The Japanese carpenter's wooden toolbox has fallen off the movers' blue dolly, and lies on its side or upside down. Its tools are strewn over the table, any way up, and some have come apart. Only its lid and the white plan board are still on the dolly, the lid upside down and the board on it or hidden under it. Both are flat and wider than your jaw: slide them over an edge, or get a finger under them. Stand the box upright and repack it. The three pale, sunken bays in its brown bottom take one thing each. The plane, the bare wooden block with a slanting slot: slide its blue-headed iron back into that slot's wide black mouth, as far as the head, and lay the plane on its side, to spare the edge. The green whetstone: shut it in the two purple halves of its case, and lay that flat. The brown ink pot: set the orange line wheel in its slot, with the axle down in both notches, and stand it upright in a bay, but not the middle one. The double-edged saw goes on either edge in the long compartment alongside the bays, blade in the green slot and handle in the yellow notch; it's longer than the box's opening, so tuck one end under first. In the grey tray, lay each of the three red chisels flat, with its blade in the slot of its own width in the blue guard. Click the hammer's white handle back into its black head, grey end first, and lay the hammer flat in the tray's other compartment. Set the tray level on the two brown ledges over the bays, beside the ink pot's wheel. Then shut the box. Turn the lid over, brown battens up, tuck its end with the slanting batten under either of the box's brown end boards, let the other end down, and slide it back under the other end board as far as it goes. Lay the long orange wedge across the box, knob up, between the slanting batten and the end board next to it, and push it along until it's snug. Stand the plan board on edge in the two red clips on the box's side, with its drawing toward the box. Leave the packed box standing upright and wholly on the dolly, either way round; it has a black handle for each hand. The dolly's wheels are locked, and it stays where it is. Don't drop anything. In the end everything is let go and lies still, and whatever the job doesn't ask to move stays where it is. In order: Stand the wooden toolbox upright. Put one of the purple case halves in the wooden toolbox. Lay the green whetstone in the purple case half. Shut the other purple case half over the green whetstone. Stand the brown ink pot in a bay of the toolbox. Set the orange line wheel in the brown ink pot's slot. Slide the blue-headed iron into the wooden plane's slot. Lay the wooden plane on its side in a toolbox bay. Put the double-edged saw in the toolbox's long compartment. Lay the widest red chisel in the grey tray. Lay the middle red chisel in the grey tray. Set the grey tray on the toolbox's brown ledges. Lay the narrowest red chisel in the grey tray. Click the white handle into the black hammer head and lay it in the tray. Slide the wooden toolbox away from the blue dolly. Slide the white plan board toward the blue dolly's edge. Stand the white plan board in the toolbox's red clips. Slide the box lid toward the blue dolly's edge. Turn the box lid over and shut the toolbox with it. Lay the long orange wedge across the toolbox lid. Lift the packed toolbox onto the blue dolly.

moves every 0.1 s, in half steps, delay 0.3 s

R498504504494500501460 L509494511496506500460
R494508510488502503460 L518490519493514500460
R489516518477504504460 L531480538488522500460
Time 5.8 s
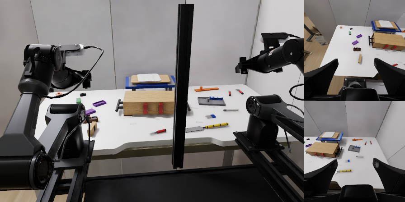C524 R584557446485547587598499517100 L429566422489561578598496517100

R485520522470504504460 L542470552487530498460
R485518525466504506470 L550468566486534496471
R483514526466504506487 L554470573485534495488
R487510521473502506500 L546474563490528494500
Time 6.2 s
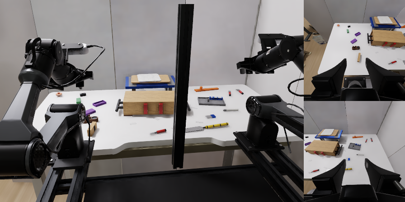C524 R583560448486555582599501517044 L431566425493567574599498511044

R486510520475502505500 L545480566492526493500
R486512520472504504500 L547486572491526492500
R490512522473504502500 L548488579489528493500
R487512521471502503500 L545494582491526492500
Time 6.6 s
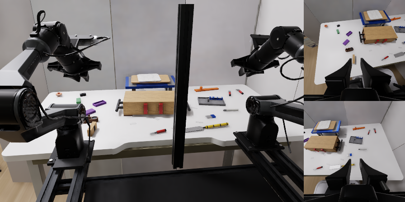C524 R580563451485569571599507514023 L438562435507574567600496494024

R486514520472502504500 L545500585491522492500
R484514521472504504500 L543504586492522491500
R487508514481502504500 L532500563496514493500
R486508515480504502500 L531508561496514493500
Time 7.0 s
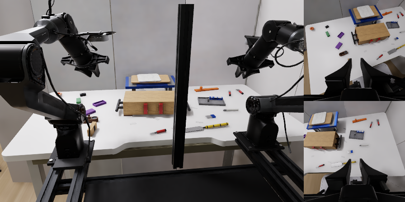C524 R579566454485579559599511511023 L445562446519579558597492479024

R484512516478504501500 L534516566495512491500
R479518519473506502500 L539524579492514491500
R488512516481504499500 L530514559496510493500
R475516517485508497500 L527520558496510493500
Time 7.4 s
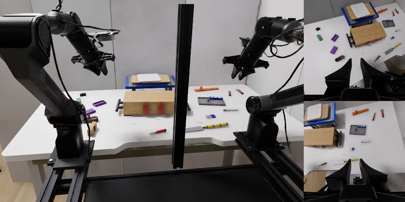C524 R576569457484586549599515508023 L450565456527582551595487471024

R457522518488512495500 L529530562496510493500
R443530521487518494500 L533540573495510491500
R460518523495516496500 L525526555499506494500
R455516522500516496500 L522532550497504495500
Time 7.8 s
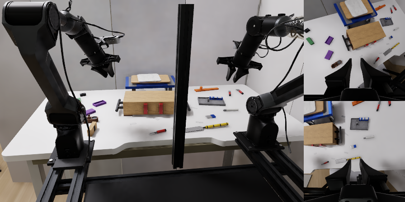C524 R571573458484591538599516503023 L455570466532584543592482465024

R445518520502516492500 L523544551494504497500
R430524520504520491500 L525558559491504496500
R451514519506516494500 L519540545495502496500
R448516518506516494500 L508542530493494504500
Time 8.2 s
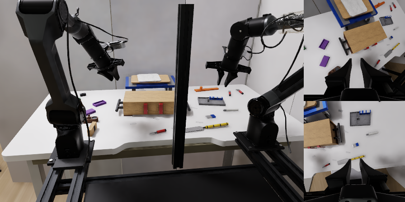C524 R564577460491594533599512494023 L458577474536585538590479462024

R438522517506516490500 L498552520490488510500
R428524516506520490500 L493562516486484512500
R427532522506518490500 L482558506488480516500
R429536525508514491500 L477548497492476518500
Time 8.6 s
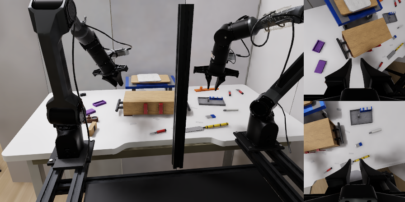C524 R555582461499594533599507485023 L461585479536588532590477462024

R433538527508510491500 L475542489493474520500
R449546539510496494500 L474542487499472522500
R468550549512484497500 L475540489500470521500
R480546549512478497500 L479534491503474517500
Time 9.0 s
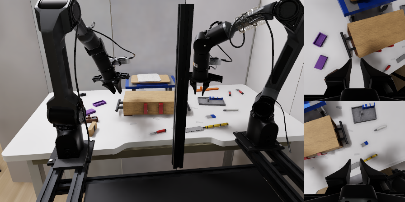C524 R543589463509594534597500475023 L458594479524592530595484473024

R497544543510476497500 L488528495510476513500
R508538537508476498500 L498526497512478509500
R512534532507478496500 L503522498513480506500
R511528526505478497500 L504518500512484505500
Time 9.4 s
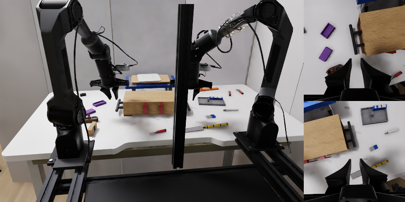C524 R536596469506592540598501482023 L454599477508594532599496487024

R507518517504484495500 L503512501508490502500
R506516515502486496500 L507512500507492500500
R508516514502488496500 L509512499508494498500
R511518515502488496500 L512512497508492498500
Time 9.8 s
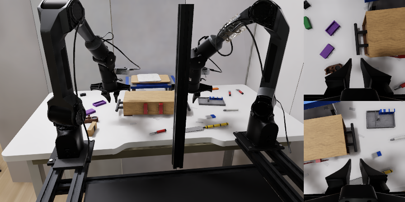C524 R537601474501590543600502492023 L453602476499592538600502497024

R508518514502486496500 L512512497508494498500
R508518514502486496500 L514512496508494498500
R507516512502488496500 L512512497506496499500
R507512508502492496500 L508510498
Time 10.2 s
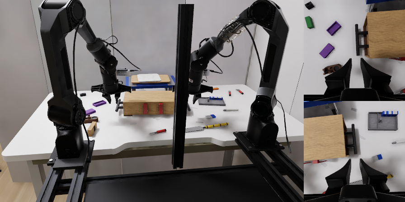C524 R538603476499590544600502497023 L454603476497590543600503501024

R507508505501494495500 L506508499
R506506503 L505508497
R506506503 L505508497
R505506501 L505506497
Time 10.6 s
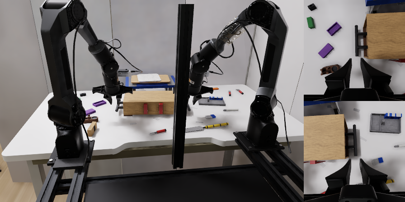C524 R538604477497589545600502502023 L455604476496589546600503503024

R505506501 L503506498
R505504501 L502504499
R504502502
R503502501
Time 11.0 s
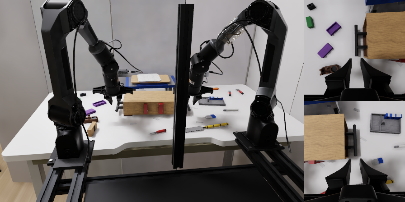C524 R539605477497589545600502502023 L455604476496589546600502503024

hold
hold
hold
R501516509 L501516509
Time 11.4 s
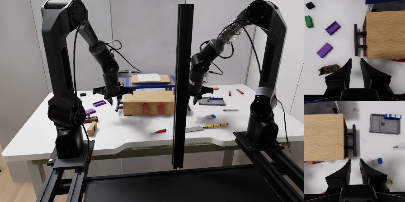C524 R539605478498589545600501503023 L455605476497589546600502503024

R499532519 L499532519
R497528515 L499526519
R497528515 L500524521
R497526515 L499522522
R500526516502504503500 L498524524
R499518510 L499512522
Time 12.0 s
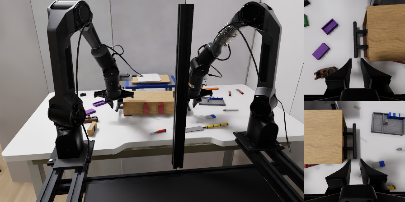C524 R539609480498589545600500505023 L456610477497589545600503502024

R498514508 L499508522
R498514508 L498508520
R499514510 L498510520
R499514510 L497508518
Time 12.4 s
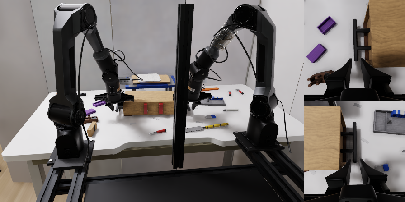C524 R539613482498589545600501504023 L456614479497589545600503502024

R499514510 L499508519
R497512511 L501508518
R495508507 L503504517
R494502506 L504500514
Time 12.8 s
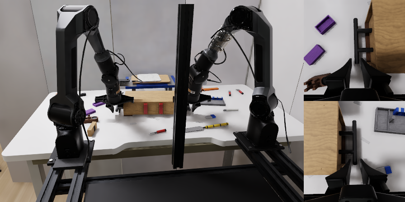C524 R539616483498589545600500504023 L455616480496589545600503502023

R491500505 L504496511
R490498503 L504496511
R490498503 L506496510
R490498503 L506494510
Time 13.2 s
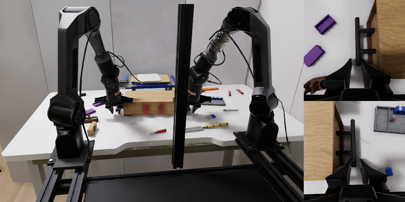C524 R540618484499589545600500503022 L454618481496589545600503503023

R492496502 L505494509
R493496504 L504496507
R495496503 L505496504
R495496503 L504498502
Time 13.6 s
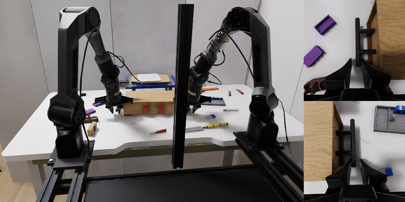C524 R540618484499589545600500503022 L454618482496589545600503503023

R495496503 L504498502
R495496503 L504498502
R495498503
R497498502
R496498500
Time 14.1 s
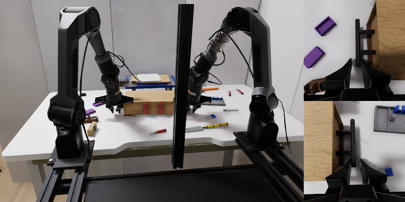C524 R540618484499589545600500502022 L455618482496589546600503504023

hold
hold
hold
hold
R497500499500500500495 L502500499499500498495
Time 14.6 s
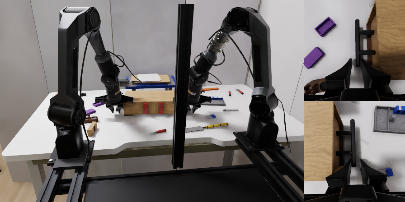C524 R540618484499589545600500502022 L455617483496589546600503503023

R497500499500500500495 L502500499499500498495
R502500499500500500495 L499500498500500500495
R503502498499500498495 L496500498500498500495
R503502498499500498495 L495500499500498500495
R505502497499500498495 L492502498499498503495
